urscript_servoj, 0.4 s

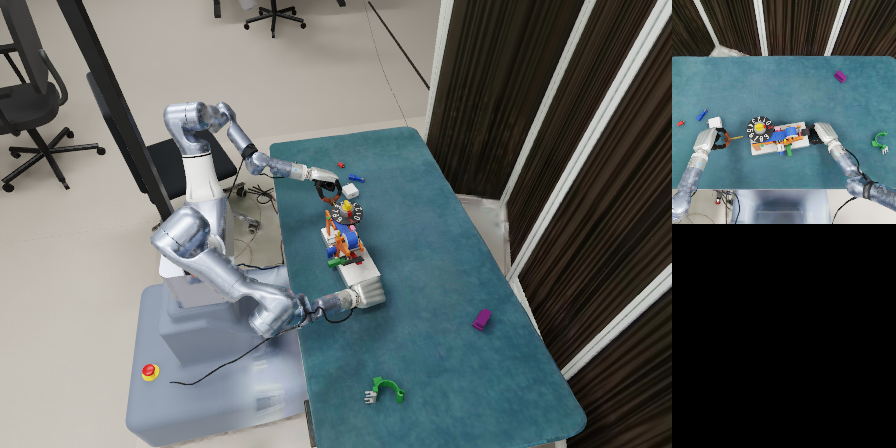R joints 41 -99 15 -66 -66 40 6, 434 -127 18, -14 83 -54, 99 17 0, 0, tips -16 102 94, -37 108 127, -34 77 77, -48 82 64, -65 80 58. L joints -15 -93 -35 -100 42 48 42, 406 230 63, 14 -65 -74, 98 22 0, 14, tips -6 102 109, 12 113 144, 13 82 71, 32 78 72, 49 80 66. Camera 225 -829 1142, 12 65 -75, 98 -19 -1
servoj([0.7102, -1.7286, 0.2650, -1.1517, -1.1562, 0.6971, 0.1116]) # right
rq_move(255) # right
set_thumb([-0.016, 0.102, 0.094]) # right
set_index([-0.037, 0.108, 0.127]) # right
set_middle([-0.034, 0.077, 0.077]) # right
set_ring([-0.048, 0.082, 0.064]) # right
set_little([-0.065, 0.080, 0.058]) # right
servoj([-0.2563, -1.6284, -0.6064, -1.7423, 0.7263, 0.8418, 0.7387]) # left
rq_move(221) # left
set_thumb([-0.006, 0.102, 0.109]) # left
set_index([0.012, 0.113, 0.144]) # left
set_middle([0.013, 0.082, 0.071]) # left
set_ring([0.032, 0.078, 0.072]) # left
set_little([0.049, 0.080, 0.066]) # left

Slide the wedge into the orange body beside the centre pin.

servoj([0.7153, -1.7328, 0.2639, -1.1635, -1.1598, 0.6962, 0.1105]) # right
set_thumb([-0.016, 0.102, 0.095]) # right
set_middle([-0.034, 0.078, 0.077]) # right
servoj([-0.3431, -1.6905, -0.5760, -1.7348, 0.6884, 0.9108, 0.7787]) # left
rq_move(255) # left
set_thumb([-0.006, 0.102, 0.110]) # left
